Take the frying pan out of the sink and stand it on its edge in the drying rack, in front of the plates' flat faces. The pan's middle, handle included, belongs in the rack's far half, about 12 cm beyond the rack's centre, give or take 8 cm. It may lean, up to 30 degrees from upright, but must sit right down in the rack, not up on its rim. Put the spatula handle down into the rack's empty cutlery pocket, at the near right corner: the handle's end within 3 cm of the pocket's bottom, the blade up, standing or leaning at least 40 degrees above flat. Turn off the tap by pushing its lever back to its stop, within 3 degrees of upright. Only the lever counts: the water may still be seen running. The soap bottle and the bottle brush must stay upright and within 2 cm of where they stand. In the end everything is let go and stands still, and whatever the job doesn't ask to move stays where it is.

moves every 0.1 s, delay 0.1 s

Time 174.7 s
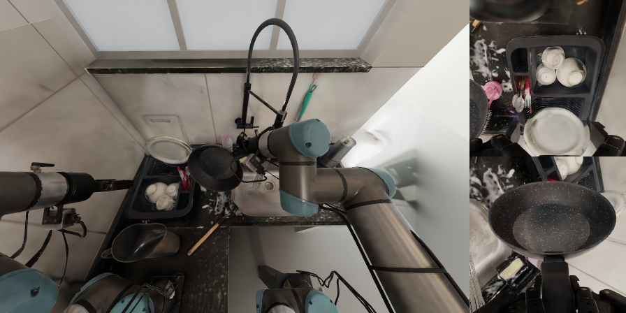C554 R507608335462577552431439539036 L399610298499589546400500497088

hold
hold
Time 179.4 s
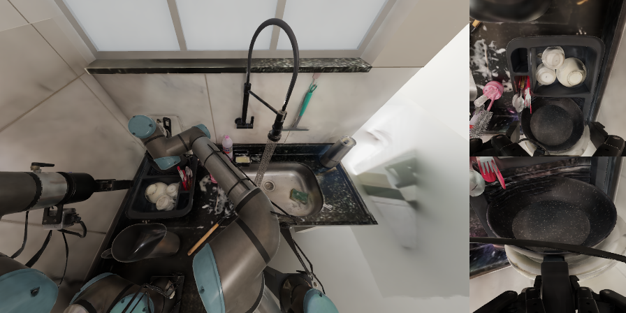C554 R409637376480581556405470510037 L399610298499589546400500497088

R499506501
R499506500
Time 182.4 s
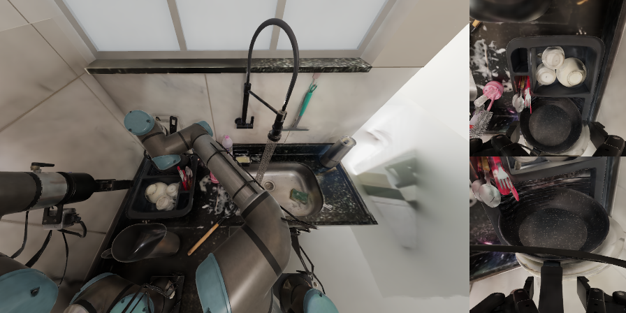C554 R414631368481583552405470512057 L399610298499589546400500497088

R575483439485507503496
R582487436483508503500
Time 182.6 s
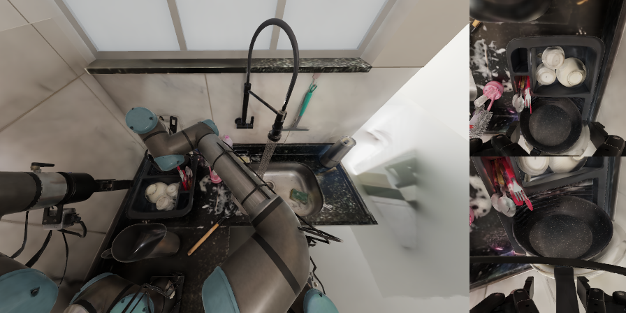C554 R421628362481586548406470516057 L399610298499589546400500497088

R586490434483509503494
R587491433482509503490
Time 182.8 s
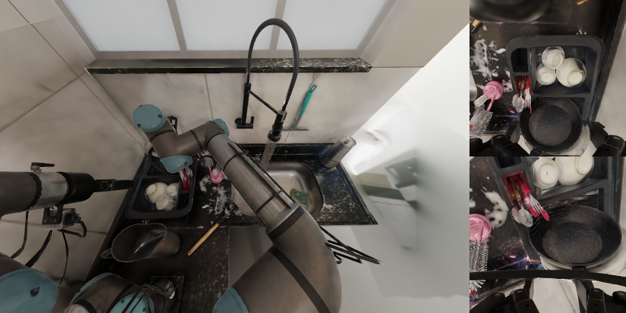C554 R431626355482588543407471521055 L399610298499589546400500497088

R586495432482509504500
R584498431481509504500
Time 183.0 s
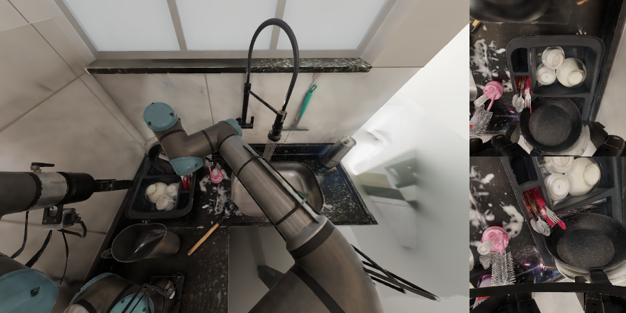C554 R441625347482591537408471526052 L399610298499589546400500497088

R575508429480509504500
R567516427480510504500
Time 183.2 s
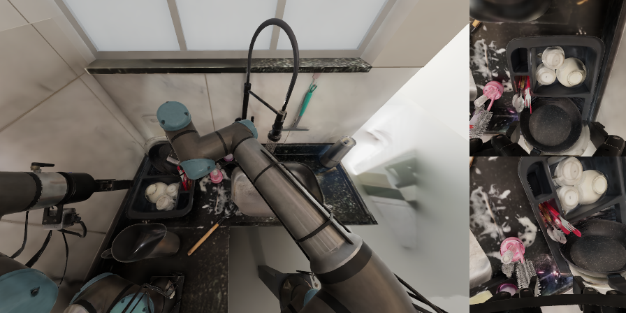C554 R451625339482594530409472532047 L399610298499589546400500497088

R553531424479510504500
R541544422478511504500
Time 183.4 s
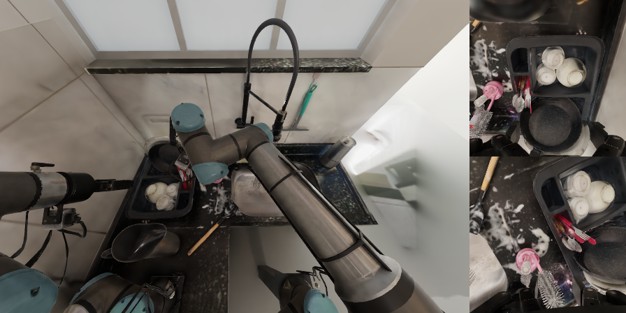C554 R460626330482596523411474538047 L399610298499589546400500497088

R531555420477511504500
R524563419477511504500
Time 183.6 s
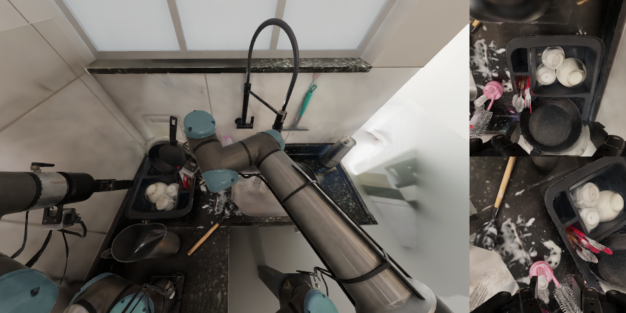C554 R465631321481597515413476544047 L399610298499589546400500497088

R520568419477511504500
R518570418477511504500
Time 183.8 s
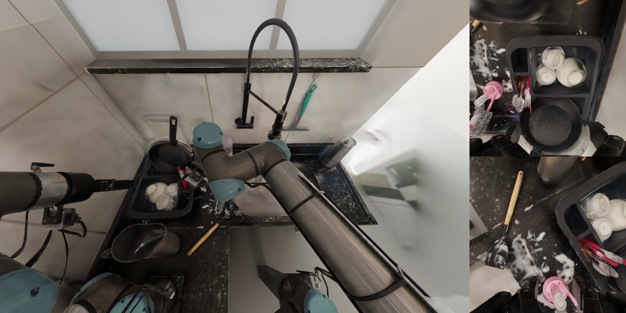C554 R468639312480598506416480550047 L399610298499589546400500497088

R516572420477511504500
R515573422477511505500
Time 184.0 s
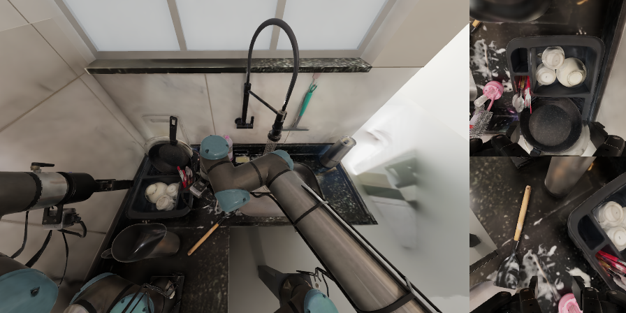C554 R470647302479598497418484555047 L399610298499589546400500497088

R512575430478511504500
R509577438479510504500
